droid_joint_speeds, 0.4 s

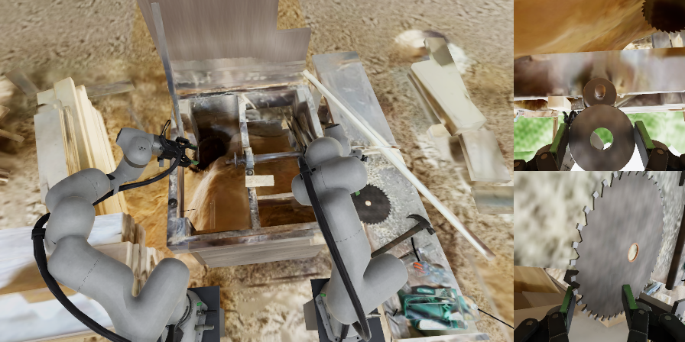R joints 27 54 -39 -103 6 111 50, 460 -471 -20, -61 -33 -72, -63 -35 69, 57. L joints 62 64 -61 -102 2 130 -77, 645 257 92, 4 -79 -61, 100 6 0, 77. Camera -89 15 1230, 49 -3 -87, -7 -100 -1

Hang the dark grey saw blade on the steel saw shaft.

[-0.01, 0.01, 0.01, -0.03, 0.01, 0.05, 0.00, 0.36, 0.00, 0.00, 0.00, 0.00, 0.00, 0.00, 0.00, 0.58]
